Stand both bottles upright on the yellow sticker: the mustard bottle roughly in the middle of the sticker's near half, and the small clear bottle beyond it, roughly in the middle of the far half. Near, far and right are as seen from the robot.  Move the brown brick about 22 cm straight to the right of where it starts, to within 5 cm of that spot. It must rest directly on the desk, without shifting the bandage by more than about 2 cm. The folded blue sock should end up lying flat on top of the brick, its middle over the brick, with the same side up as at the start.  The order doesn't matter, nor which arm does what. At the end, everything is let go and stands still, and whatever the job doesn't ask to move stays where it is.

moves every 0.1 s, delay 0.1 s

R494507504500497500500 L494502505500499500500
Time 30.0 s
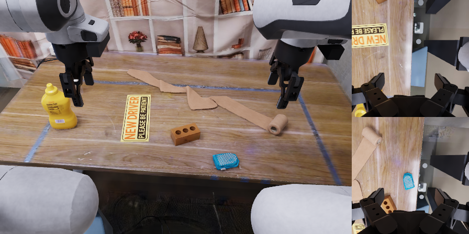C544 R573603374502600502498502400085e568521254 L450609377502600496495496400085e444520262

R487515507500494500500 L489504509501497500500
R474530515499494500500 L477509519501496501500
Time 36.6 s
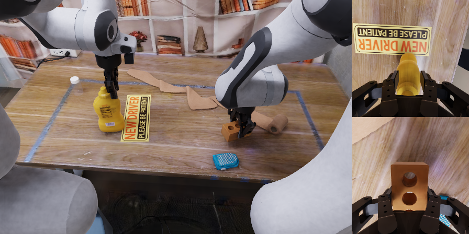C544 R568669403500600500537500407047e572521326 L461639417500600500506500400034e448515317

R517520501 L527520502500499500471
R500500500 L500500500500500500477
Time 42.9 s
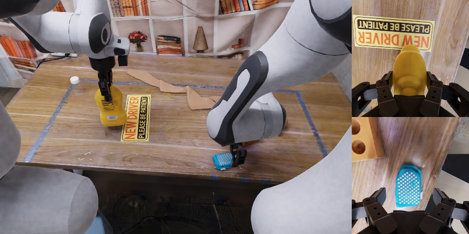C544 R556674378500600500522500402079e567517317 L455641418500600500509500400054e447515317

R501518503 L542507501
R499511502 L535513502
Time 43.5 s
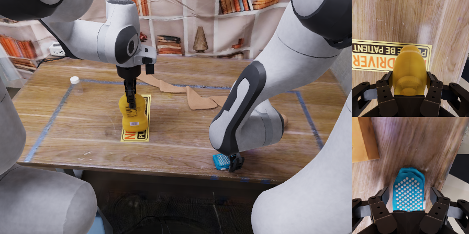C544 R556680378500600500522500402064e567521325 L472648417500600500509500400054e451517323

R500501501500500500460 L501505500
R500501501500500500460 L500506500
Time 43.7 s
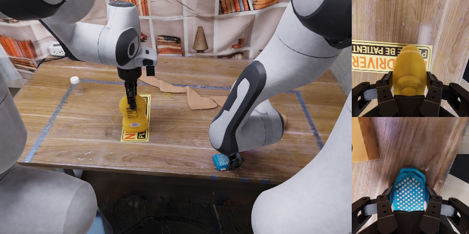C544 R556680378500600500522500402046e567521325 L473649417500600500509500400054e451518324

R500493501500500500460 L499505500
R500485500500500500460 L499505500
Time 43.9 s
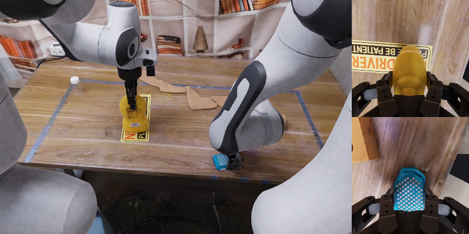C544 R556680378500600500522500402041e567521325 L473649417500600500509500400054e451518324

R500472500500500500460 L499505500
R500466498500500500460 L499505500
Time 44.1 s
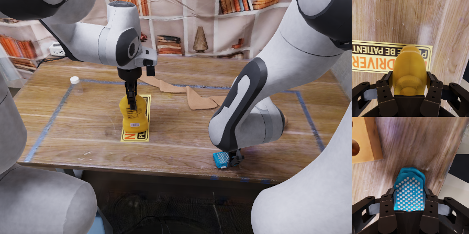C544 R556676379500600500522500402041e568519321 L473649417500600500509500400054e451518324

R500473498 L499505500
R500483498 L499505500
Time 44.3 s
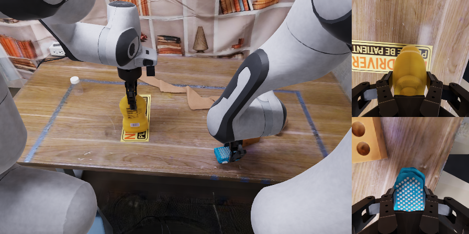C544 R556669379500600500522501402041e567516313 L473649417500600500509500400054e451518324

R500495499 L499505500
R500499500 L499505500
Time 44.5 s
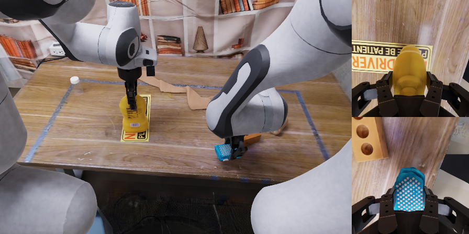C544 R556667378500600500522500402041e567515309 L473649417500600500509500400054e451518324

L499505500
L499505500
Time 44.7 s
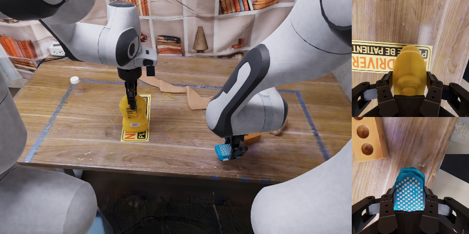C544 R556667378500600500522500402041e567515309 L473649417500600500509500400054e451518324

L499505500
L499505500
L499505500
L499505500
R507497509500497500490 L499505500500500500531
R513494518500495500490 L499505500500500500531
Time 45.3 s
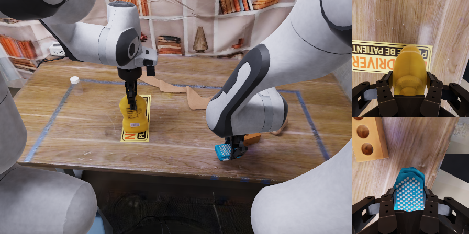C544 R556667379500600500523500403041e567515309 L473649417500600500509500400054e451518324

R526490535500494500490 L499505500500500500531
R533488545499494500490 L499504501500500500524
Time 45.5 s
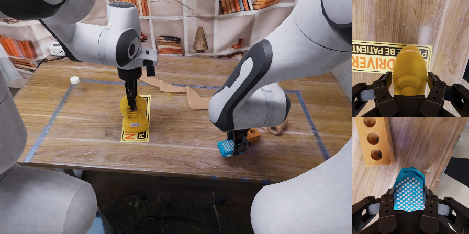C544 R560665384499600501527501404041e568515310 L473649417500600500509500400066e451518324

R535492547499494500490 L499493500500500500515
R531497542499494500490 L499482500500500500507
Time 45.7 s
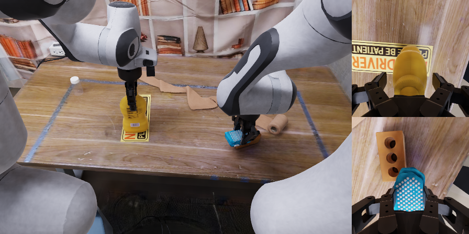C544 R567662393499600500531501405041e570516313 L473649417500600500509500400082e451518324

R519511528500495499490 L492462504
R513520518500497499490 L485448509
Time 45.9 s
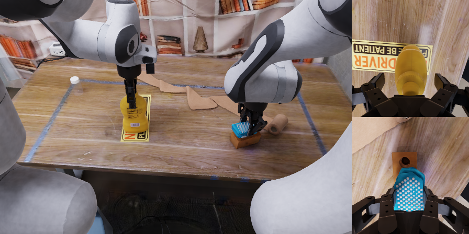C544 R573663401499600500535500406041e572518319 L472645418500600501509501400085e450517321

R505520508 L467471521
R503514504 L455500530
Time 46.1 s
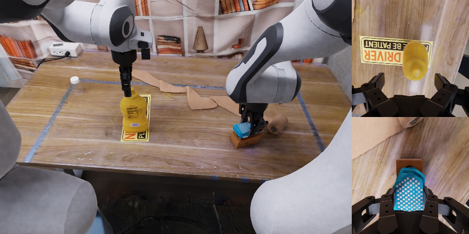C544 R575667403499600500536500407041e573521324 L468634421500600501510501400085e449516318

R502504501 L449525536
L452522538
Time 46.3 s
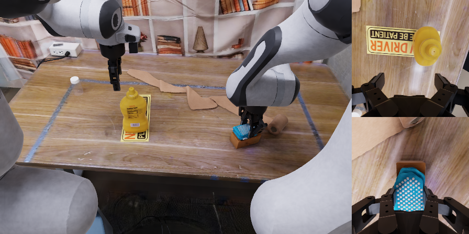C544 R575669404499600500536500407041e574522327 L457636427500600500510500400085e448517323

L456515536
L454517535
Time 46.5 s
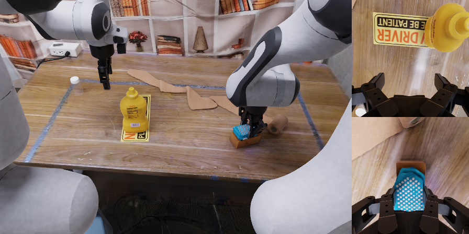C544 R576670404499600500536500407041e574522327 L447641436500600501510501400085e446521331

L452521535
L453520536
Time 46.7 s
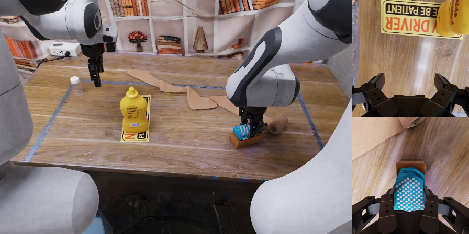C544 R576670404500600500536500407041e574522327 L437645443500600501510501400085e444525339

L454517536
L455517534
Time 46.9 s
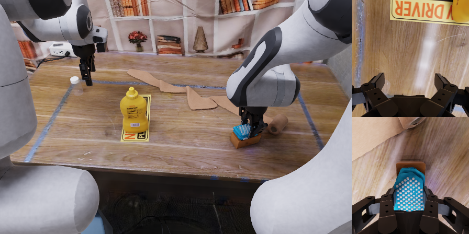C544 R576670404500600500536500407041e574522327 L427649451500600501510501400085e441530347

L459517531
L464515529
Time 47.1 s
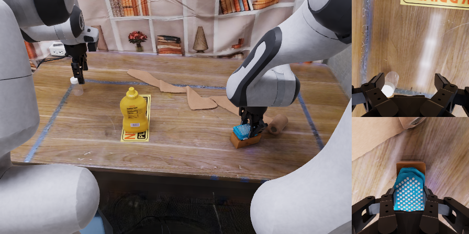C544 R576670404500600500536500407041e574522327 L417653458500600501510501400085e438536353

L473510523
L477508519
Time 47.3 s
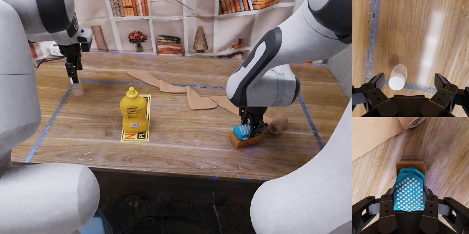C544 R576670404500600500536500407041e574522327 L410656463500600501510501400085e435542358

L485505512
L490504510
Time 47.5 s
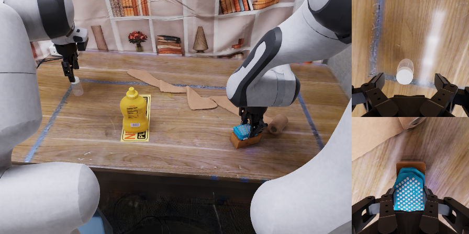C544 R576670404500600500536500407041e574522327 L405658467500600500510500400085e433546361

L498501505
L501499502
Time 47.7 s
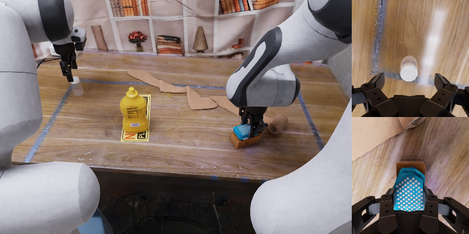C544 R576670404500600500536500407041e574522327 L404659468500600500510500400085e432548362

hold
hold
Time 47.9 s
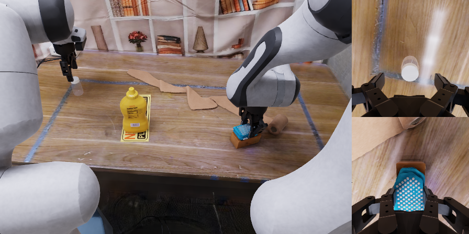C544 R576670404500600500536500407041e574522327 L404659469500600500510500400085e432548363

hold
hold
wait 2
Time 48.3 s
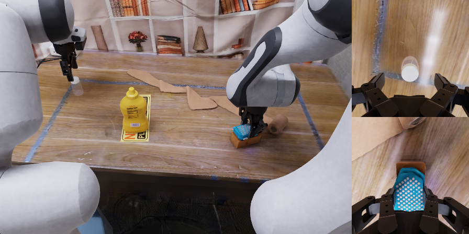C544 R576670404500600500536500407040e574522327 L404659469500600500509500400085e432548362

hold
hold
R500500500500500500540 L500508500500500500485
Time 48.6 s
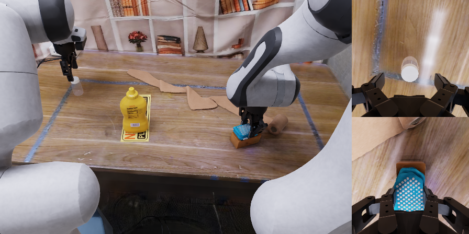C544 R576670404500600500536500407040e574522327 L404659468500600500509500400085e432548362

R500500500500500500540 L500517500500500500485
R500500500500500500540 L499529501500500500488
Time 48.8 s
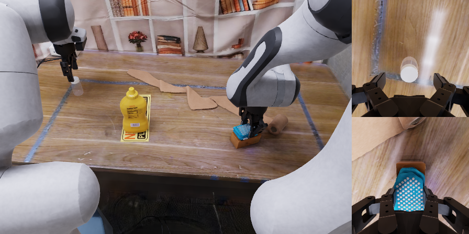C544 R576670404500600500536500407044e574522327 L404660468501600500509500400077e432549363

R500500500500500500538 L499534502
R500492500500500500530 L499529503
